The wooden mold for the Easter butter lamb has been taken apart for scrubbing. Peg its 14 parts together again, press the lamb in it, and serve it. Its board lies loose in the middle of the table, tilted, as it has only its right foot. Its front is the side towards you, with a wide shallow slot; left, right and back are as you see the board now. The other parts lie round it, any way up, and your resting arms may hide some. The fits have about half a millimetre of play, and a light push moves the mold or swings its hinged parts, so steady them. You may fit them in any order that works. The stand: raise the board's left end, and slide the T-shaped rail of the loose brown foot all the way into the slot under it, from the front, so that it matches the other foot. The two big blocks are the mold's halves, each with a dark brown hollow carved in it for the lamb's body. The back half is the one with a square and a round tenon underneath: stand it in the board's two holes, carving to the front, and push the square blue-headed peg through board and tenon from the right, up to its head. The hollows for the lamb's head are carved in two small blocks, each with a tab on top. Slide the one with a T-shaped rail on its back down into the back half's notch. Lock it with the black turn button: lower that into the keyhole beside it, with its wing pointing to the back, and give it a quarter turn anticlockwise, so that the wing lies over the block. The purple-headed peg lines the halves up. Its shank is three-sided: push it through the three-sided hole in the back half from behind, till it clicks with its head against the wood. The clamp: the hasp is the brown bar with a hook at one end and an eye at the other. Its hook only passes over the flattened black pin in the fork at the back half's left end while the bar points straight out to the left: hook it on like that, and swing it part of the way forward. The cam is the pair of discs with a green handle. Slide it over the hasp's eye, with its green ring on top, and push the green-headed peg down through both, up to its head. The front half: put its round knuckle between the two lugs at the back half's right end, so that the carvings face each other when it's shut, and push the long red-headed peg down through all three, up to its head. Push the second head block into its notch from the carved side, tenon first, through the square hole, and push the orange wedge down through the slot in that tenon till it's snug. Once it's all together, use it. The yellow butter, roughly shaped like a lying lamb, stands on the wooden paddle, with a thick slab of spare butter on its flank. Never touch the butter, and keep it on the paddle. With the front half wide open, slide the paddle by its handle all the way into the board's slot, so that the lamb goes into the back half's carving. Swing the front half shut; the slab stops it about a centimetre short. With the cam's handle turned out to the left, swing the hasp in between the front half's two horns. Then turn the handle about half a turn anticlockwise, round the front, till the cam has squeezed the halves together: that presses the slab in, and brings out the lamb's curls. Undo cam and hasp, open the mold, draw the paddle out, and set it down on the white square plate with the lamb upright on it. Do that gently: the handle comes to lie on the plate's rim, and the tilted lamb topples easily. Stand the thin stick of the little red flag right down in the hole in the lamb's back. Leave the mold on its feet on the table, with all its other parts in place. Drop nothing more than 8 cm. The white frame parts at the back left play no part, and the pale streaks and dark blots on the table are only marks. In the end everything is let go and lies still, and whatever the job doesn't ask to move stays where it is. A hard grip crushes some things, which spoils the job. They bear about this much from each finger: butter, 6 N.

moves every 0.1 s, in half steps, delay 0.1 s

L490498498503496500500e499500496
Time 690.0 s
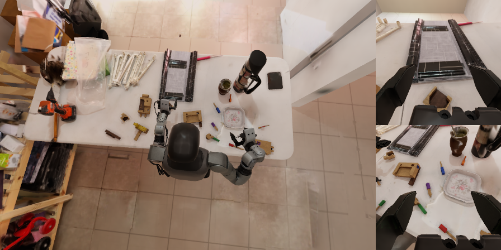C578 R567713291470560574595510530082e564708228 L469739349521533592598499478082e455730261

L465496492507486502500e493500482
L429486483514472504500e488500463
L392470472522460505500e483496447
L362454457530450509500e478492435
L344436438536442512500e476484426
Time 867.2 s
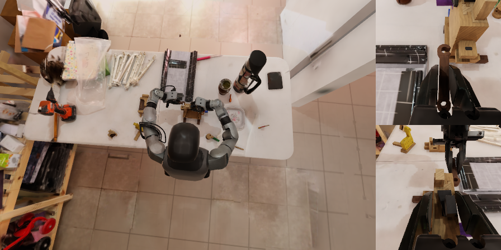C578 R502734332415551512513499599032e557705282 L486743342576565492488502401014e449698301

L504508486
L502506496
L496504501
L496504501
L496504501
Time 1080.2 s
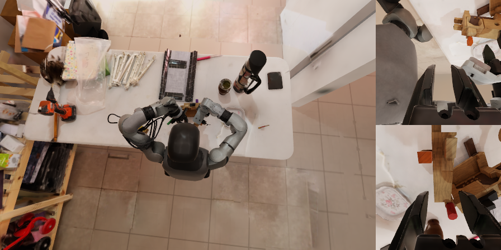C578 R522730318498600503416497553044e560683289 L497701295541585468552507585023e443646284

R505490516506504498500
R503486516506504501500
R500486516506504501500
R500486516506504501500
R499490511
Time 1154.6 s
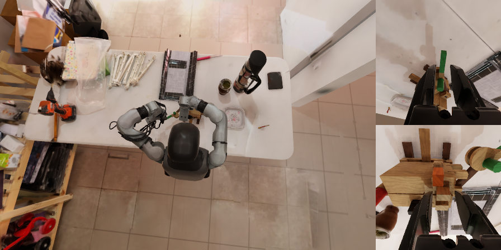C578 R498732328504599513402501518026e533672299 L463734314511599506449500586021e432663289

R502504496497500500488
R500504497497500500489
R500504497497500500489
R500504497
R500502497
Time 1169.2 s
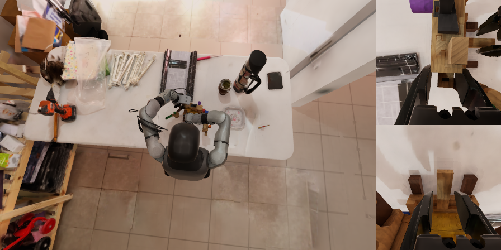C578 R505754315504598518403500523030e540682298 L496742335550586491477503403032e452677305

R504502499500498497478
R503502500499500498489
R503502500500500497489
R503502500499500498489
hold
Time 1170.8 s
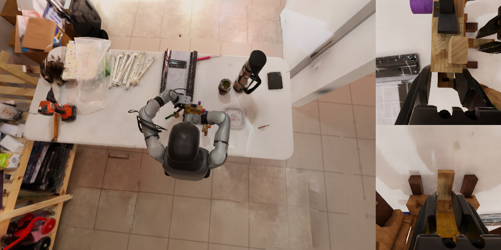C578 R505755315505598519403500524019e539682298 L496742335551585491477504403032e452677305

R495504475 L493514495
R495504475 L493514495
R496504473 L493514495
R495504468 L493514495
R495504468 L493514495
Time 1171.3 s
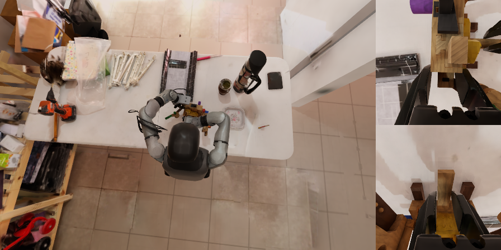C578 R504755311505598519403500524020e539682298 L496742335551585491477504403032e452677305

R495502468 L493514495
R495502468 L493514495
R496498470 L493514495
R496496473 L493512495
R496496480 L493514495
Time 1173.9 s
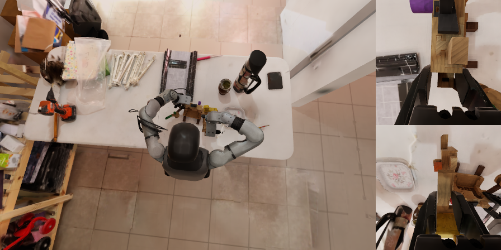C578 R531716304502599516401500510019e569660276 L496742335550586491477503403032e452677305

R600538506491506502490
R594550508490508500490
R593556510490510500490
R588566511491512502490
R586572510491512502490
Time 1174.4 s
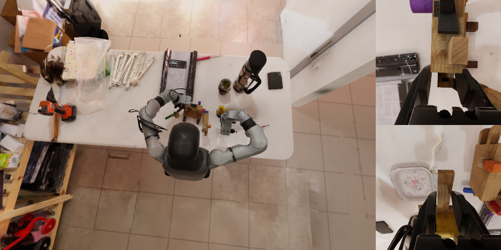C578 R554727306501600508401500517020e574665269 L496742335550586491477503403032e452677305

R578578511491514502490
R574580512491516502490
R568586511491518502490
R567588510491518502490e486566537
R550570508496514498490e489556524
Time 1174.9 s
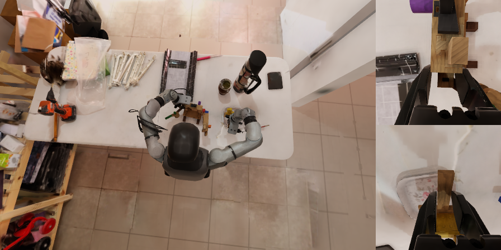C578 R567744307499600500403499525020e573673275 L496742335550586491477503403032e452677305

R532548510502510499490
R513518513504504499490
R511508507
R510498502
R506498501
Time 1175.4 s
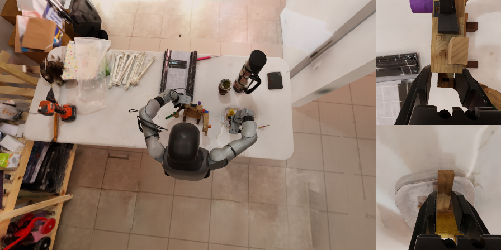C578 R573755308499600497404500529020e571681279 L496742335550586491477503403032e452677305

R504498502
R504498502
R504498502
hold
hold
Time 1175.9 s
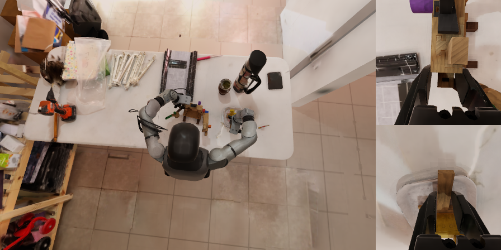C578 R574755308499600497405500530020e571681279 L496742335550586491477503403032e452677305

hold
R503502500
R504504499502502499490
R506506498
R503508497500504497490
R502508499
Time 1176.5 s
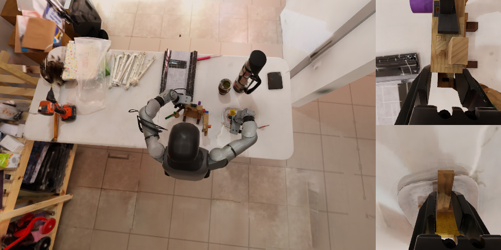C578 R574756308500600498405500532020e571682278 L496742335550586491477503403032e452677305

R500508500
R497510500
R499510498
R499512498
R500510500
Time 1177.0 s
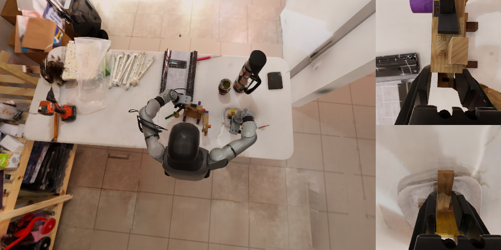C578 R574757308500600498405501533020e571682279 L496742335550586491477503403032e452677305

R502510499
R502512496
R500500500500500500490
hold
hold
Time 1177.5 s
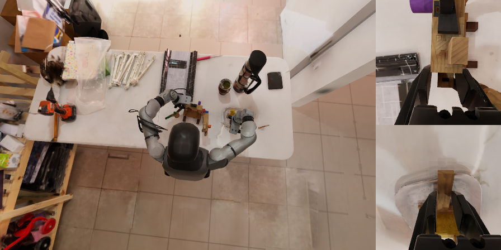C578 R574758309500600499406500533020e570683279 L496742335550586491477503403032e452677305

hold
R500502500500500500515
R500502500500500500515
R500502500500500500511
hold
hold
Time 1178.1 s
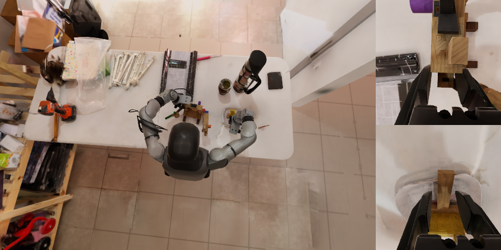C578 R574758309500600499406500533034e571683279 L496742335550586491477503403032e452677305

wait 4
R500476500
R500450500
R496438498
R490440500
R490462500
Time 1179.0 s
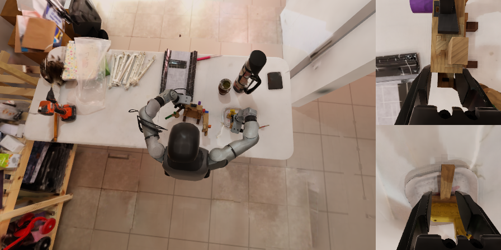C578 R576750309501600499406501534034e572679277 L496742335550586491477503403032e452677305

R490482500
R491496502
R493496503
R495496504
R495496504
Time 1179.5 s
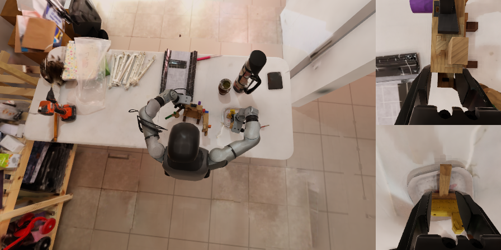C578 R575747309501600498406501533034e572677277 L496742335550586491477503403032e452677305

R497496503
R497496503
hold
hold
hold
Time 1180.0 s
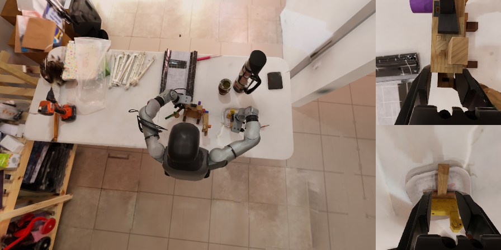C578 R574747309500600499406500533034e572677277 L496742335550586491477503403032e452677305

hold
R467478501497498505466
R433456503494498512466
R395438513495488519481
R380432520499480521500
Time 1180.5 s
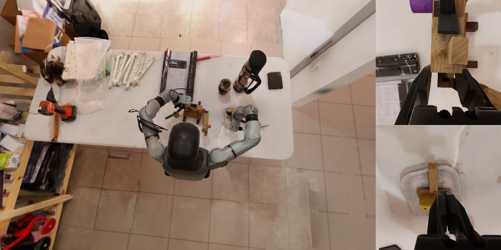C578 R570742310498600499405498533000e572675277 L496742335550586491477503403032e452677305

R372432524504472520500
R368434522506468521500
R364438513505462519500
R362442504505458516500
R361454487503452513500e462500539
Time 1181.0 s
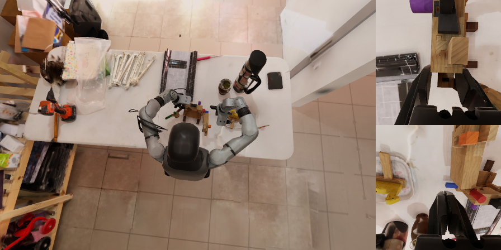C578 R539725316483599501402483507000e566669283 L496742335550586491477503403032e452677305

R359462475503450510500e454506542
R356484462502444506500
R362504450505440496500
R386550445511442481500
R411582451519444469500
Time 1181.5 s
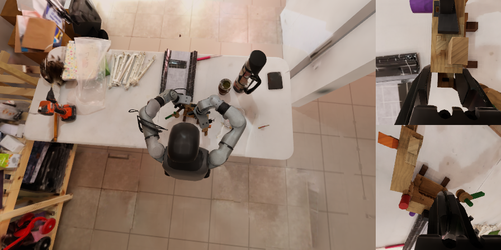C578 R508723308482598493409481464000e552670293 L496742335550586491477503403032e452677305

R440608471533450461500
R463618489544452459500
R474608516556456465500e420568503
R477592532563456472500
R475564539560462482500
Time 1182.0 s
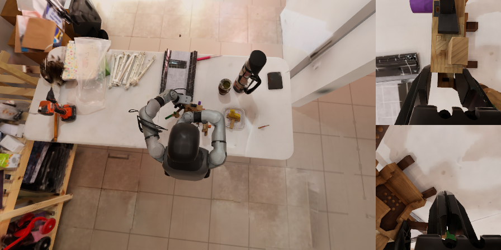C578 R495746303508598518431519430000e531681299 L496742335550586491477503403032e452677305

R475544539555466489500
R485522525533480494500
R493510513516492497500
R499502506
hold
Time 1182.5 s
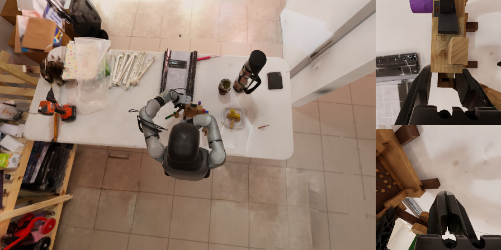C578 R491753308509589546446543427000e523688297 L496742335550586491477503403032e452677305

R497502497
R499502498
R499504498
hold
hold
hold
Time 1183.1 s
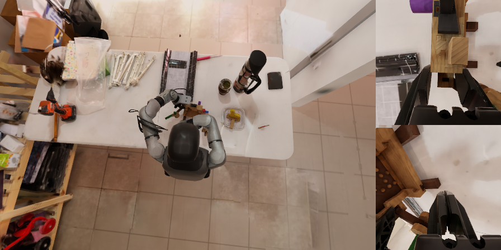C578 R491753308509588547447544428000e523688296 L496742335550586491477503403032e452677305

hold
R501514507
R504530517
R507538528
R510540531
R508524529
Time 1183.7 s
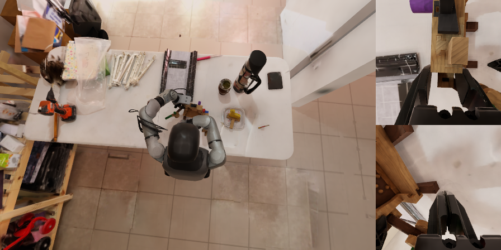C578 R491757310508589546446543427000e523690296 L496742335550586491477503403032e452677305

R509510526
R509502524
R507498525
R508496529
R510494531
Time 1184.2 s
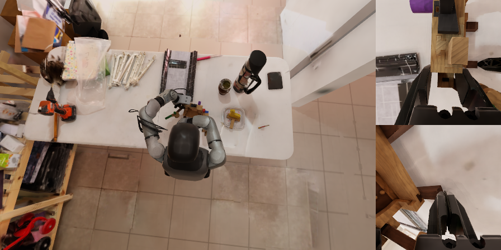C578 R492761314508589545446541427000e522691296 L496742335550586491477503403032e452677305

R510492531506500498500
R511490530509500498500
R508490509509500495500
R502490493510502497500
R500476477507502497500
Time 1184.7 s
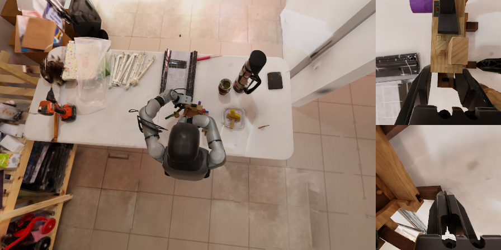C578 R492761315507590544448541425000e522690296 L496742335550586491477503403032e452677305

R495464465
R491456461
R491454466
R494468479
R494484489
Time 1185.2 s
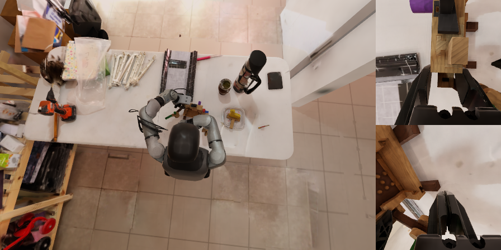C578 R492754309509588547448544427000e523689296 L496742335550586491477503403032e452677305

R496492498
R497494500
R497494500
R497496500
hold
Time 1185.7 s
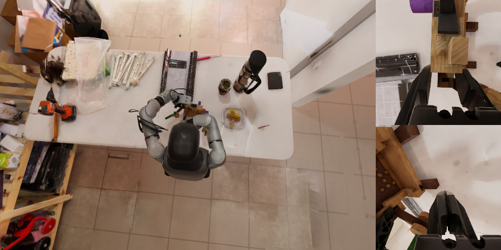C578 R491753308509588546447544427000e523688297 L496742335550586491477503403032e452677305

hold
hold
L500502500500500500514
L500500500500500500513
L500498503500498500509
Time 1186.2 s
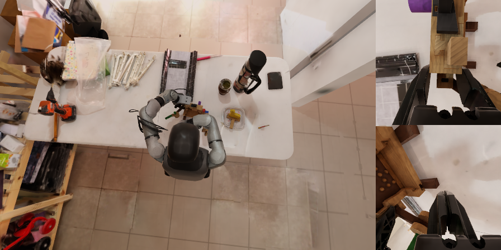C578 R491753308509588546447543427000e523688297 L496743335550586490477503403039e452677305

L498494507
L498494507
L499494506
L501496504
hold
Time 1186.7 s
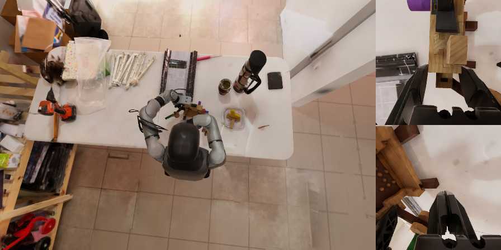C578 R491753308509588546447543427000e523688297 L496743335549586491477502403043e452677305

L490480503
L478460505
L474454503
L475460497
R497464505498508520526 L485478497
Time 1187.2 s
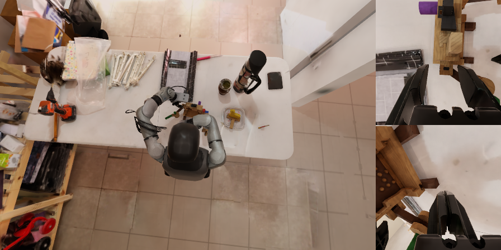C578 R491753308509588546447543427000e525687297 L492736337550586492478504402043e450673304

R491430508496516539526e561452515 L492494496
R509398524497530554518e595440513 L499502496
R524388530500540557500
R553396547505552550500
R565408558510558541500
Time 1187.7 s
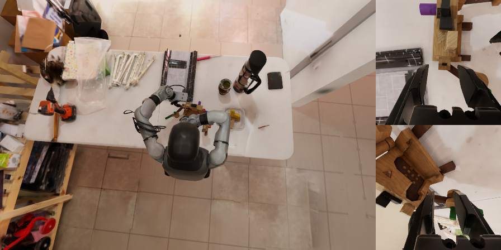C578 R495737314494588547425527440026e539679298 L491733337550586492478503403043e449672303

R587430566511564532500
R598444567510566528500
R613456563510568525500
R619462561510568522500
R627472555510568522500
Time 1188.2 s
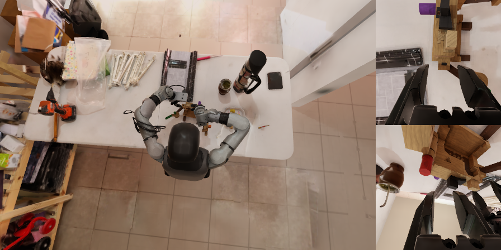C578 R519721329501582557401508491026e561673289 L491734336550586491478503403043e449672303

R633480549510568522500
R638490537510568522500
R640496530512568521500
R644506519512566518500
R645512511513564516500
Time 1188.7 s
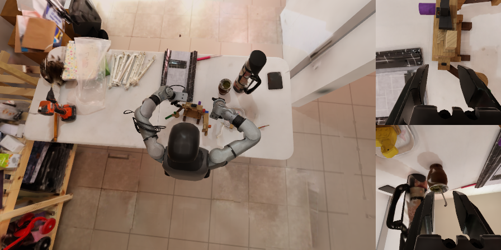C578 R547719337518580557408494538026e571672278 L491734336550586491478503403043e449672303

R645524498512562511500
R643532489512560508500
R642542475510556502500
R642548465509554498500
R636554452505548491500e513528474
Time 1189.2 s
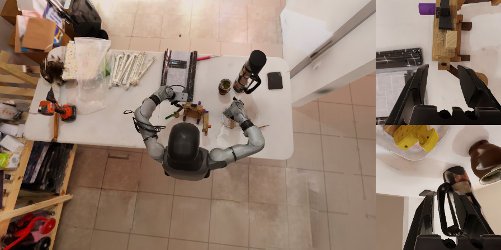C578 R580727334538579549438483576026e575674270 L491734336550586491478503403043e449672303

R631558440503546487500e511532476
R625550435502538480500
R618542433502534477500
R611548415496530473500
R608552402489526470500
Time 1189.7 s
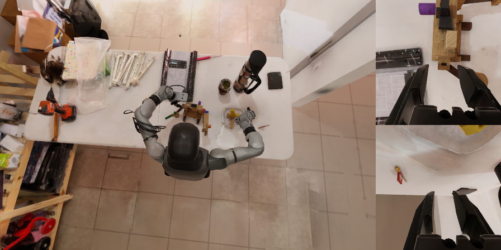C578 R605742319557575533463488592026e577681265 L491734336550586491478503403043e449672303

R592540407489520470500
R582530413487514472500
R553512444492508481500
R533500471496504488500
R520494486498500491500
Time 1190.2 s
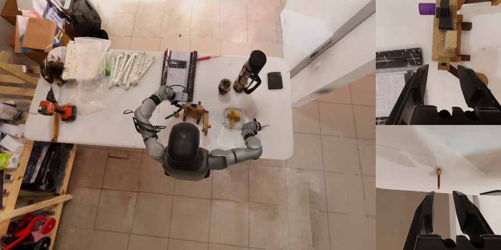C578 R618751304570568520473499596026e577686263 L491734336550586491478503403043e449672303

R517494486497500493500
R517496486497500493500
R514496486495500494500
R514496489
R508498494
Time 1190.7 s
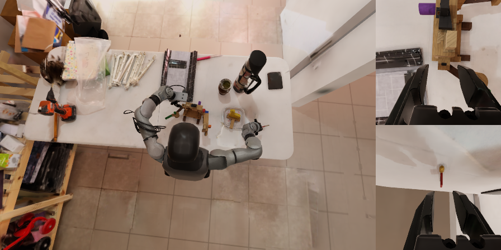C578 R620751303572566520473500596026e578686263 L491734336550586491478503403043e449672303

R506498495
hold
hold
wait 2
R512514506502494499500
R526528510506488498500
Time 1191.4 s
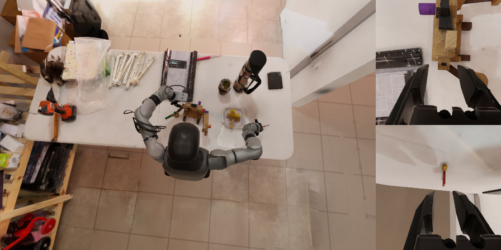C578 R621750302573566519473501596026e578686262 L491734336550586491478503403043e449672303

R538536513503490497500
R543534514
R539526510
R533516506
R523506502
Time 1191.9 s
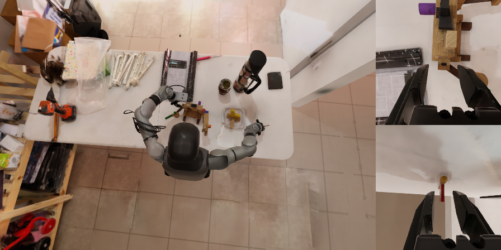C578 R627758305572565525467500594026e574695266 L491734336550586491478503403043e449672303

R514500501
R506498501
hold
R498500504503502500474
R498500504503502500474
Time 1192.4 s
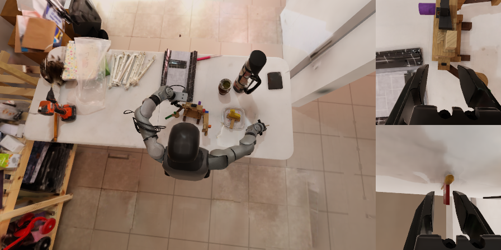C578 R630759305572565524467501595019e573698268 L491734336550586491478503403043e449672303

R500500503503500500488
R501498502
hold
hold
hold
